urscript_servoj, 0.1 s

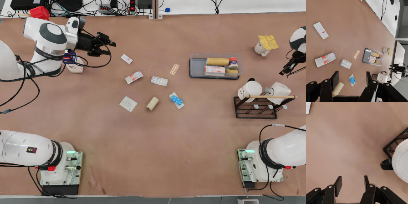R joints 12 10 -34 -136 11 140 100, 452 -714 120, -6 4 -100, -76 65 7, 51. L joints -10 -8 -11 -140 -74 139 21, 485 236 289, 20 -74 -64, 18 -61 77, 62. Camera -85 18 1038, 36 1 -93, 0 -100 -2
servoj([0.2010, 0.1747, -0.5997, -2.3655, 0.1940, 2.4398, 1.7428]) # right
rq_move(108) # right
servoj([-0.1708, -0.1432, -0.1950, -2.4434, -1.2926, 2.4187, 0.3581]) # left
rq_move(75) # left

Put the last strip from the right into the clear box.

servoj([0.1389, 0.2592, -0.6088, -2.3002, 0.2434, 2.4596, 1.6738]) # right
rq_move(109) # right
rq_move(76) # left
